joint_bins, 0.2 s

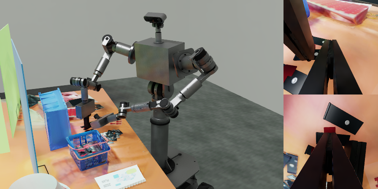R joints 143 -90 -87 -73 13 115 97, 518 -209 21, 1 0 -100, -95 -30 -1, 0. L joints 27 107 -24 -41 -94 11 48, 482 -210 19, 13 -89 -44, -99 -15 3, 0. Base. Camera 1479 1182 840, -68 -64 -34, -68 73 0

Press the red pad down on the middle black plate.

127 128 128 128 128 126 128 0 128 128 128 128 128 128 128 0 128 128 128
